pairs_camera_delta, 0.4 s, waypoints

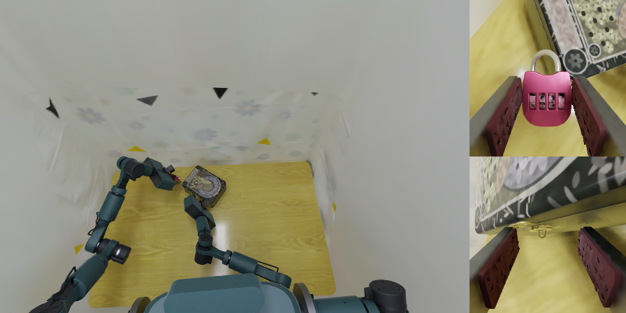R -173 197 1164, -25 -36 90, 58 69 44, 38. L -270 104 1164, 47 28 84, 59 60 -54, 31. Camera 1166, -1 -48 -88

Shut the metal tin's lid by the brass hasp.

R: position x=-5 y=-5 z=+10 rotation rx=+0.2 ry=+0.4 rz=+0.3 grip=+1 | L: position x=+0 y=+0 z=+0 grip=-10
